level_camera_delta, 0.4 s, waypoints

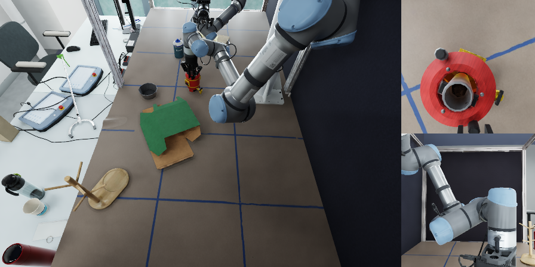R 20 647 1252, -3 -3 -100, -100 0 3, 50. L -46 852 1040, 1 100 1, 91 0 -42, 28. Camera 1008, 1 82 57, 100 -1 0

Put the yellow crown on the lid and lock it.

R498493460508500540537 L500497500500500500499
